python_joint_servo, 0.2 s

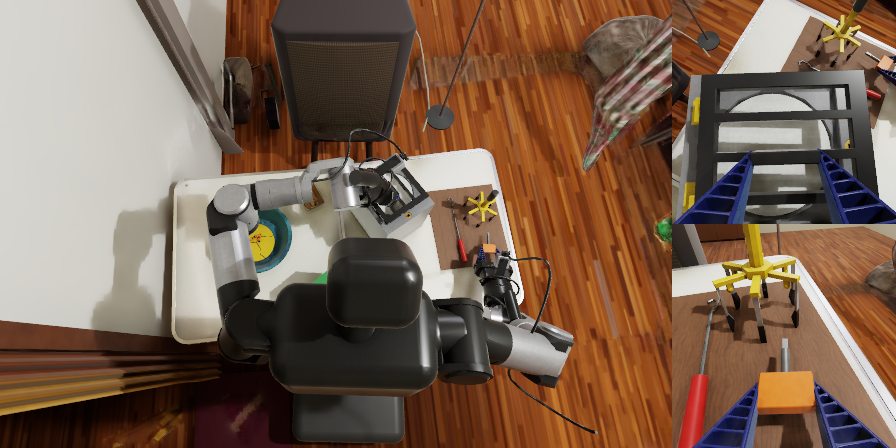R joints 5 -63 49 -75 -80 -42 -98, 314 -485 54, 93 -6 -37, -7 -100 0, 44. L joints -86 37 -67 -97 68 55 59, 428 -123 296, 31 -56 -77, -82 -57 8, 54. Camera -45 28 1403, 31 1 -95, 2 -100 -1
right.servo_j([0.096, -1.097, 0.861, -1.303, -1.402, -0.734, -1.713])
right.gripper.move(0.044)
left.servo_j([-1.494, 0.647, -1.175, -1.690, 1.190, 0.961, 1.033])
left.gripper.move(0.054)

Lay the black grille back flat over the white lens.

right.gripper.move(0.000)
left.servo_j([-1.497, 0.628, -1.177, -1.658, 1.195, 0.955, 1.048])
left.gripper.move(0.013)
